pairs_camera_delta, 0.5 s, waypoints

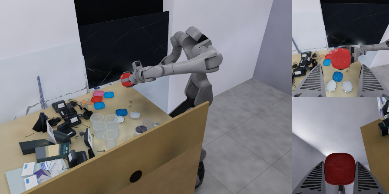R -140 -123 1858, -25 12 -96, 24 97 6, 93. L -100 -124 1760, -34 2 94, 91 -23 34, 118. Camera 1294, 0 -83 -56

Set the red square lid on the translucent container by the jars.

R: position x=+0 y=+0 z=+0 rotation rx=+0.1 ry=+0.0 rz=+0.0 grip=-4 | L: position x=-30 y=+2 z=+74 rotation rx=+0.0 ry=+0.3 rz=-0.1 grip=-7
